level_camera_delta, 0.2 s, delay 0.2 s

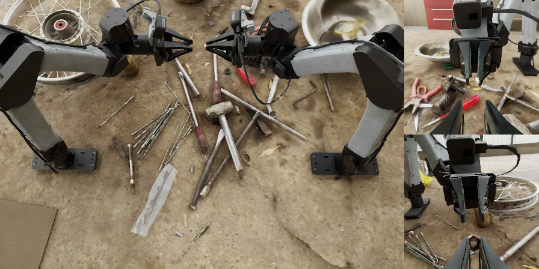R 17 574 435, -100 3 6, 6 5 100, 12. L -48 574 438, 100 4 0, 0 -2 -100, 22. Camera 767, -1 96 29, 100 1 0

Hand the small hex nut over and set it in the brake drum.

R496491499504497503495 L505493499502501498499
